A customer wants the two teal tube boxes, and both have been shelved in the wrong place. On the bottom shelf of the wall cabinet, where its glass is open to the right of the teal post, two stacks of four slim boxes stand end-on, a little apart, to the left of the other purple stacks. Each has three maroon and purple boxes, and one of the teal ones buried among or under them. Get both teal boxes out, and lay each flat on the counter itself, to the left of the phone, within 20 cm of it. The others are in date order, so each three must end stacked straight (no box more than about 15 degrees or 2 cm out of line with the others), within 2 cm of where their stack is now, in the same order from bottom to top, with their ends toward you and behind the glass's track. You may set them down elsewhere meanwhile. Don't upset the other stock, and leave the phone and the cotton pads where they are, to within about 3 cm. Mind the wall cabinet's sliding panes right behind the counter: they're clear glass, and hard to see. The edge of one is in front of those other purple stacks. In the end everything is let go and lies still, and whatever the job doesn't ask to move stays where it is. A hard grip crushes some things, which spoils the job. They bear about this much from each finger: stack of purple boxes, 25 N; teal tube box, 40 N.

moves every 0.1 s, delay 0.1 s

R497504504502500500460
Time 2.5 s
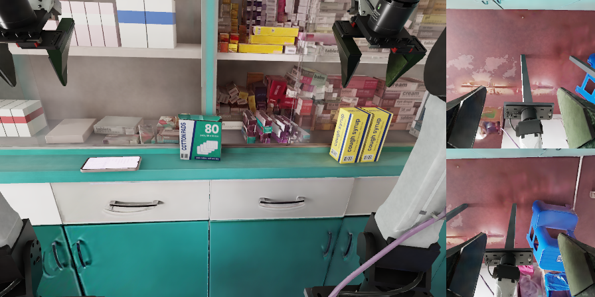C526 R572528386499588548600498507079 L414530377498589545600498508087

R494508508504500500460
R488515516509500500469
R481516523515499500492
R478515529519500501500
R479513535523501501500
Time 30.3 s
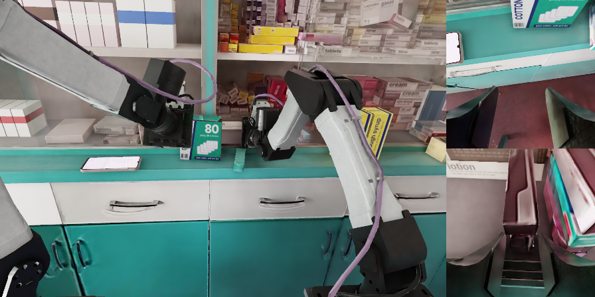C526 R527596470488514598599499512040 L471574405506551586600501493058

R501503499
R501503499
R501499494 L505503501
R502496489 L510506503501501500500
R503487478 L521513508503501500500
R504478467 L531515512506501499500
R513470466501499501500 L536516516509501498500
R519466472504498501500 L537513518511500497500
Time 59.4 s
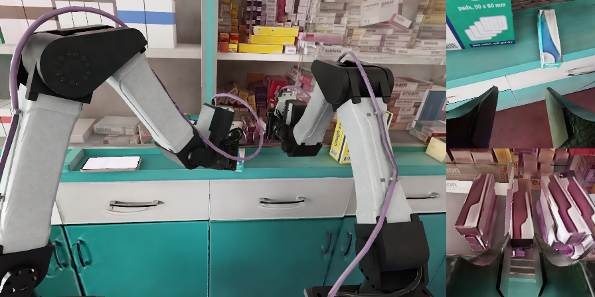C526 R543586468484505599599500516024 L503590416515536592599501483058

R493499503503497501500 L517518505499494500500
R496499502 L517517505500494500500
R498498501 L517516504500495501500
L514515503500495501500
L511513503500495500500
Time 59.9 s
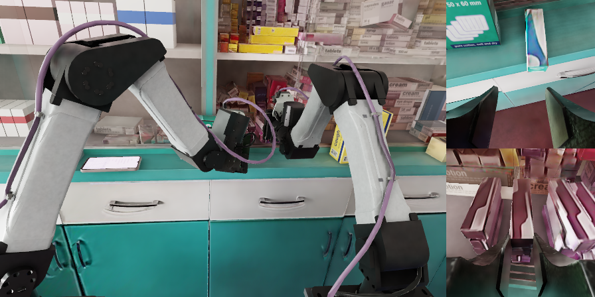C526 R542586469482502598598500518024 L508592417514536592599502484058

L510513503500495500500
L510514503500495500500
L512515503500496501500
L511515502499496501500
L508514501499496501500
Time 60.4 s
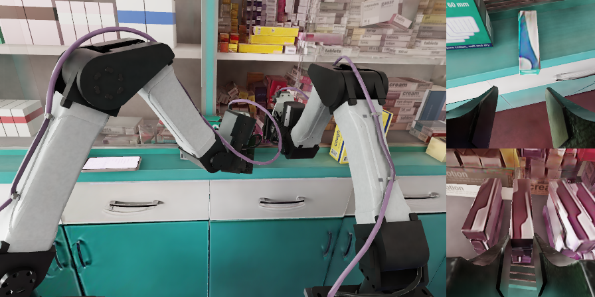C526 R541586469482502598598500518024 L512593418514536592599501485058

L505512501499496501500
L503512500500496501500
L503512500500496500500
L503512501500496500500
L503510500500496500500
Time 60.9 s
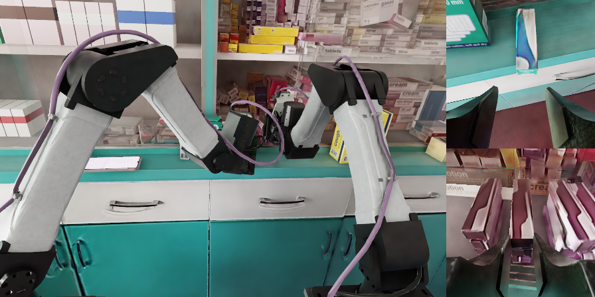C526 R541586469482502598598500518024 L512595418512536592599502486058

L502504501
hold
hold
hold
hold
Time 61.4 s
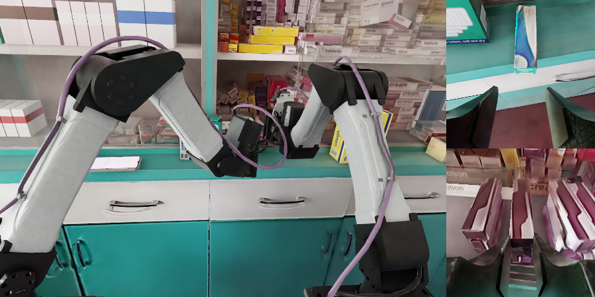C526 R541586469482502598598500518024 L513596418509536593599501489058

hold
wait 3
R501501500499501499516 L501503506
R501501500500501499516 L502505511
R502499494499501500512 L504507522
R503497488 L505509529
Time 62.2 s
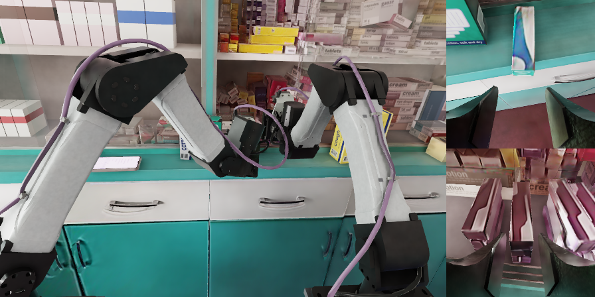C526 R541586469482502598598500518039 L515597420509535593599501489058

R506492475 L502508531
R508487463 L499507527
R514469460500500499500 L499507518498502502500
R518452465502500500500 L501507513499503502500
R521448468500500499500 L501508508499503502500
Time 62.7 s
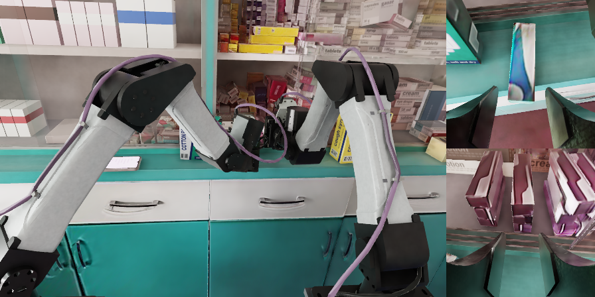C526 R544582457482507598598500518040 L516599430508535593600500492058

R526458468494500498500 L499508506499503502500
R527473465488499497500 L498506505499503502500
R525484464485498497500 L498504505499503501500
R517498470486498497500 L499502505
R513504471487498497500 L499502505
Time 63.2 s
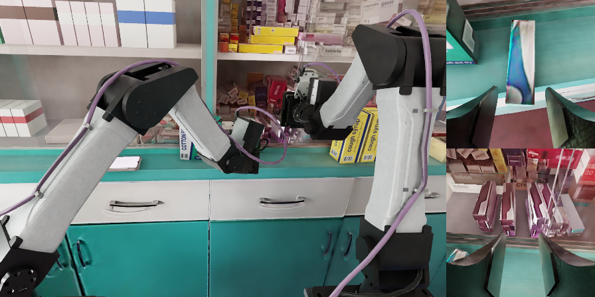C526 R554566449484512598599501516040 L516601431508536593600500491058

R511508472487497497500 L499502504
R512504472488498497500 L499502504
R512496475491498497500 L498502504
R508498479493498497500 L498501504
R506500481493498497500 L498501503
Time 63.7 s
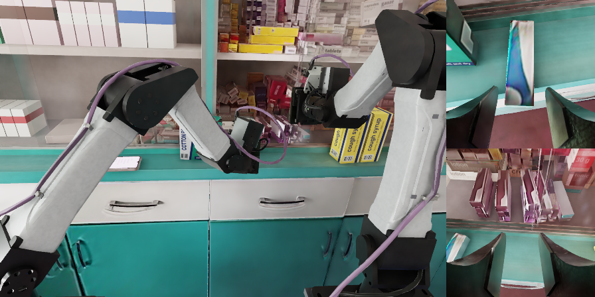C526 R557565444483520596599502517040 L516602431509536593599501490058

R506501483494498497500
R507497483495498498500
R508493484497498498500
R507491485497498498500
R506491485497498498500
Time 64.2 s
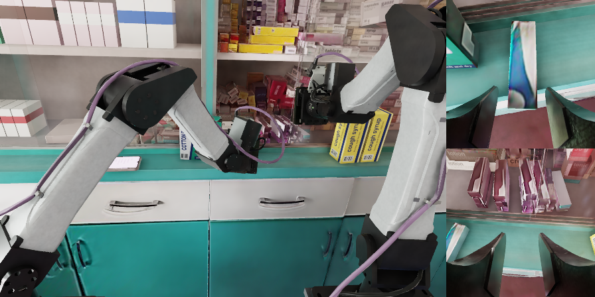C526 R559566441483526595599502517040 L515602432510537592599501489058

R504492487498498498500
R503492490
R502491492
R502491493
R502490493
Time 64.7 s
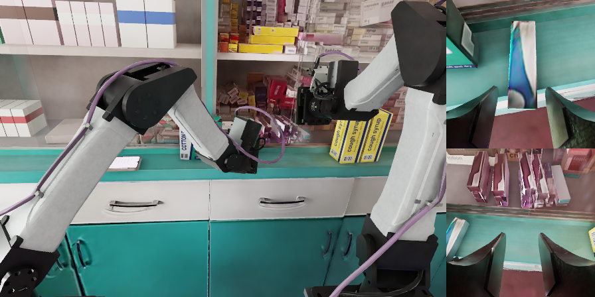C526 R560566439483529594598502517040 L515602432510537592599501489058

R502490493
R502491494
R501496496
R500503497
R500507498
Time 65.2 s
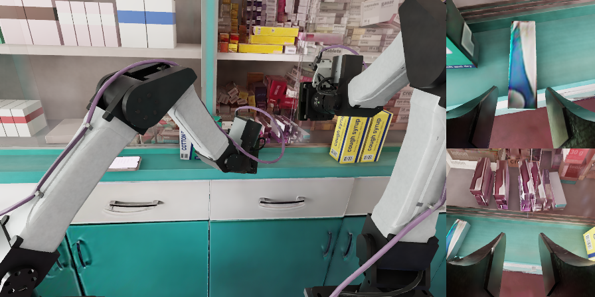C526 R560562438482527595598500519040 L515602432510537592599501489058

R500505498
R500505499
R501504499
R500504499
R500504499
R500503499
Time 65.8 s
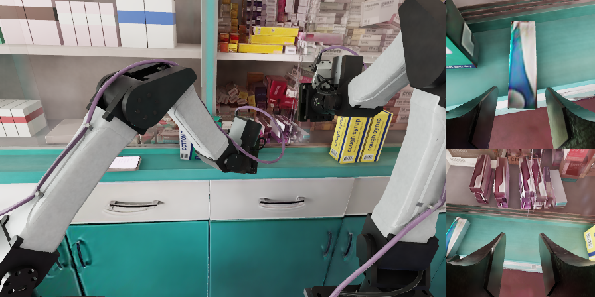C526 R560563438482528594598501519040 L515602432510537592599501489058

hold
hold
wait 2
L500500500500500500494
L500500500500500501494
L500500500500500501488
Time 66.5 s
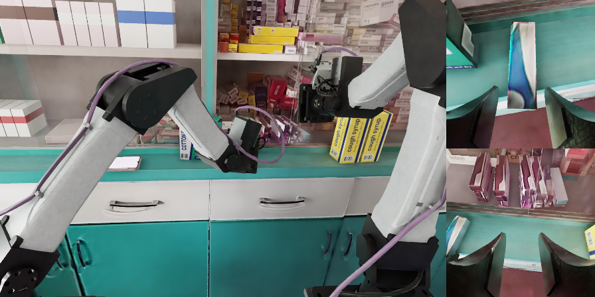C526 R560564437482528594598501519040 L515602432510537592599501489051

L500501500500500500488
L500500500500500500488
L500500500500500500488
L500500500500500500488
L500500500500500500488
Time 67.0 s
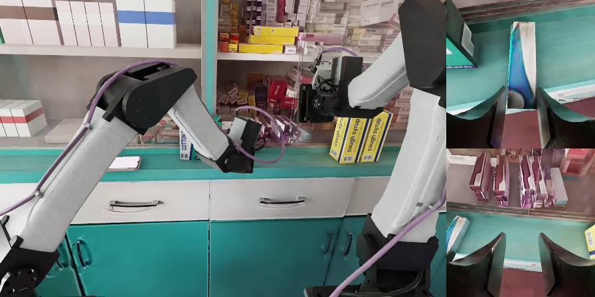C526 R560564437482528594598501519040 L515602432510537592599501489030

L500500500500500500488
L500500500500500500488
L500500500500500500494
L500500500500500500494
L500494500500500500494
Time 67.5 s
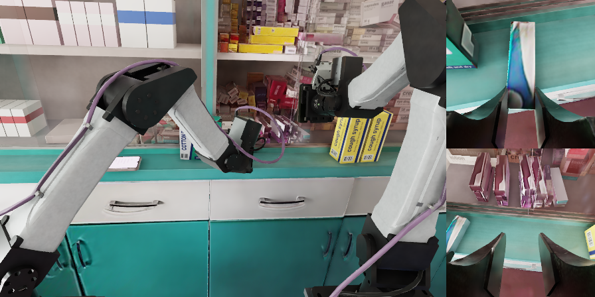C526 R560564437482528594598501519040 L515602432510537592599501489029

L500488500500500500504
L500474498
L500461496
L499459490
L498458487
L498461485
L497471483
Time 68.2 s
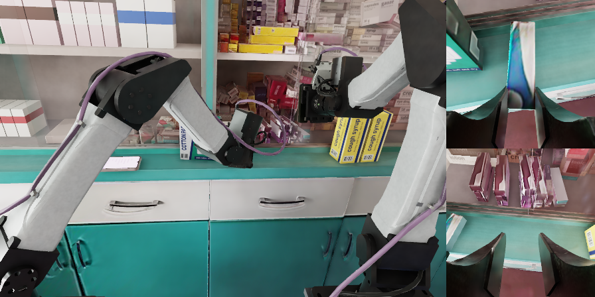C526 R560564437482528594598501519040 L515595430511536593599501488029

L495480482
L494483484
L493482488
L494478489
L495477489502498498500
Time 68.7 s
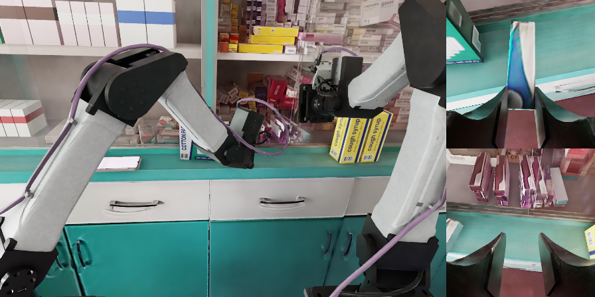C526 R560564437482528594598501519040 L515595426510538592599503487029

L495477488502498498500
L497478490501498498500
L497478493502498498500
L497478495502498497500
L496478495502498497500
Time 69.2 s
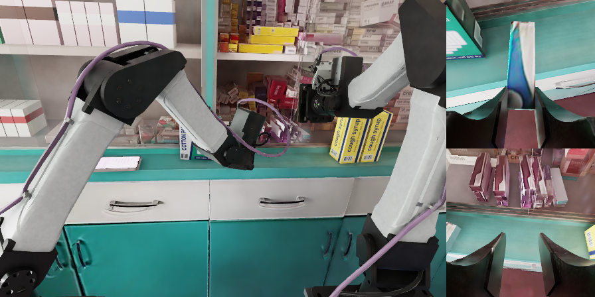C526 R560563437482528594598501519040 L515595424510538592599504488029

L496478495502498497500
L497478495501499497500
L498479497502499498500
L499485498
L498496498
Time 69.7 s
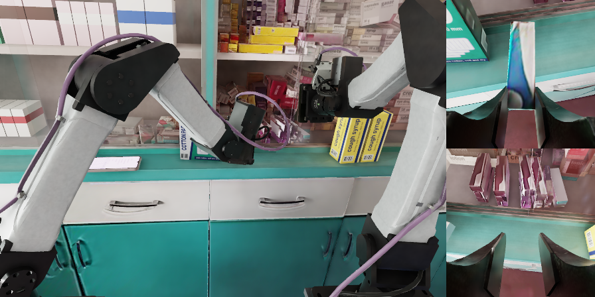C526 R560563437482528594598501519040 L514588424510535593599501489029

L498505498
L498507498
L499504500
L500503500
L500502501
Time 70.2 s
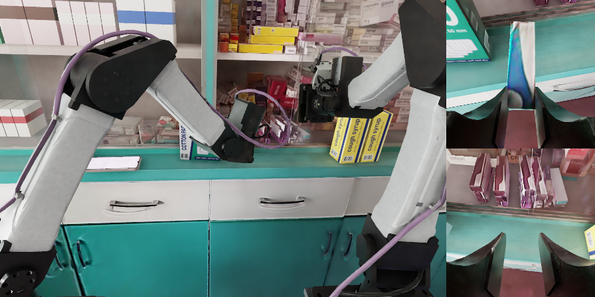C526 R560563437482528594598501519040 L514589423509536593599502489029

L500502501
L500502501
L500502501
L501502500
hold
L500502500
hold
hold
L500502500
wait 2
L499500495
L497498489
L488493479
L480484472501499499500
L477471472503498496500
L472465484505497494500
L466469494505497493500
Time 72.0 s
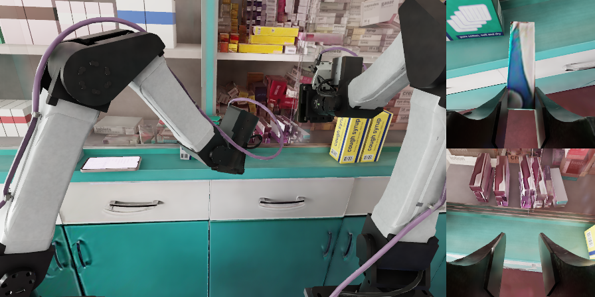C526 R560563437482528594598501519040 L505590412508540591599507489029

L461478499505496494500
L457482504504496495500
L458481506504498495500
L462479506505500494500
L463479506506501495500
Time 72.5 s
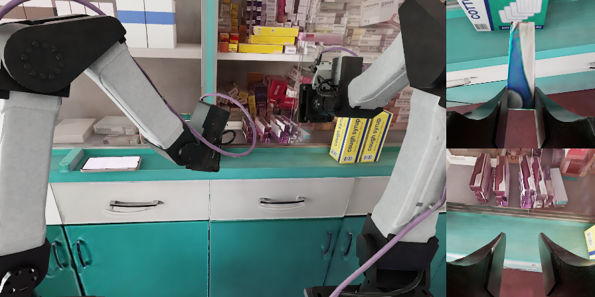C526 R560563437482528594598501519040 L485589410501541591600505496029

L464480506506501495500
L465481506505502496500
L464481507505502496500
L464481507506502496500
L464483507506503496500
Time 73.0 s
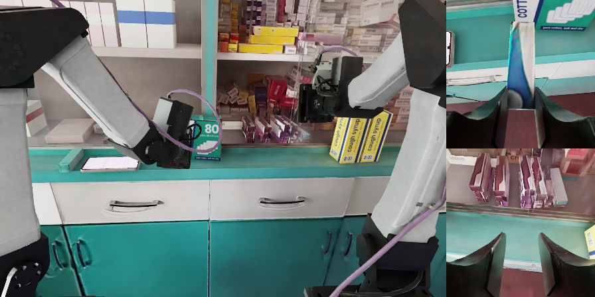C526 R560563437482528594598501519040 L466588410498541591600504501029

L464484506506503497500
L464483507506503497500
L466482508506504497500
L466482508507504497500
L466484508507505498500
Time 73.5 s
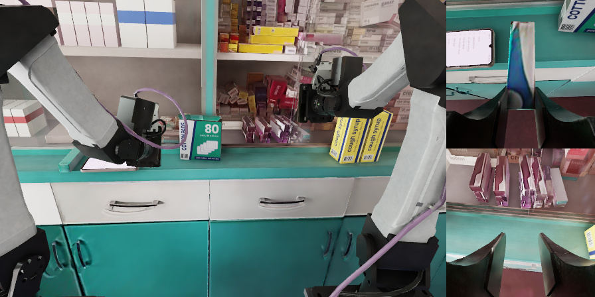C526 R560563437482528594598501519040 L447588411494542591600503505029

L467485508507505498500
L466484509507505499500
L466483509507506499500
L466483509508506499500
L466484509508506499500
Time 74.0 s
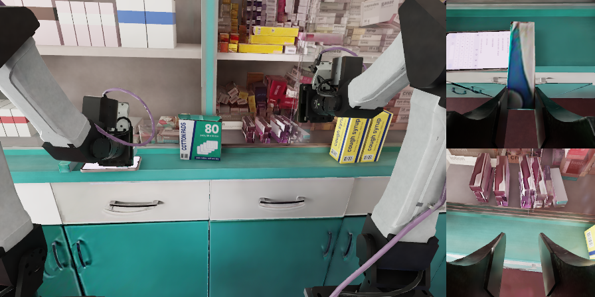C526 R560563437482528594598501519040 L429589412492542590600501509029

L467484509508506500500
L467486510507507500500
L466488510506507500500
L466490512506507501500
L466489515506507501500
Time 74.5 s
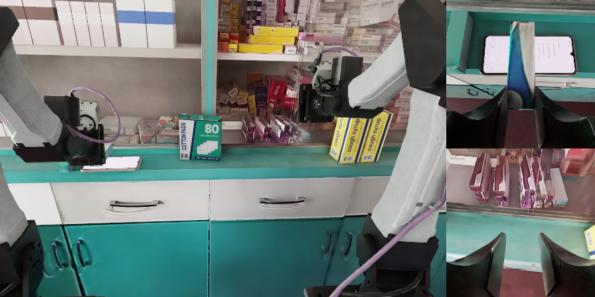C526 R560563437482528594598501519040 L413590412491543590599499511029

L465486517507507502500
L463484517508506502500
L462486516507506502500
L462488516507506502500
L461489515506506502500
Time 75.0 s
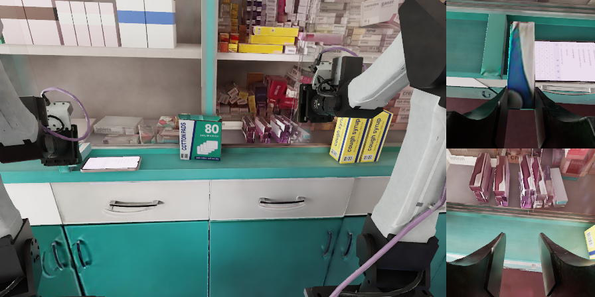C526 R560563437482528594598501519040 L396591414490541590599498512029

L461489514506506502500
L461492514505506502500
L461496513504506502500
L464500511503507501500
L479500508502507501500
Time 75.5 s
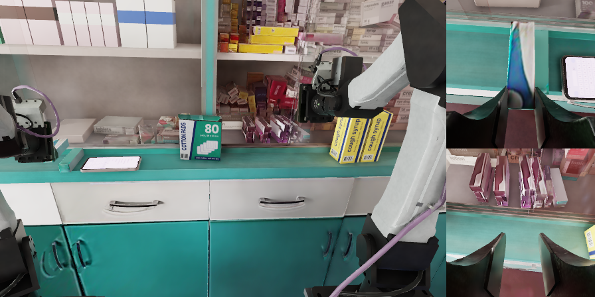C526 R560563437482528594598501519040 L378591417488538592599499514029

L490507509502507501500
L499512511502507500500
L499512512502506500500
L498507513504505502500
L497498515506505504500
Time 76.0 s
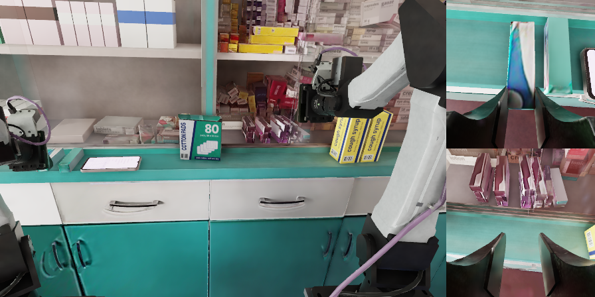C526 R560563437482528594598501519040 L376599417491543590599496512029

L497494516508505504500
L497494515507505504500
L498495514507505504500
L499495513506505503500
L500496512505505503500
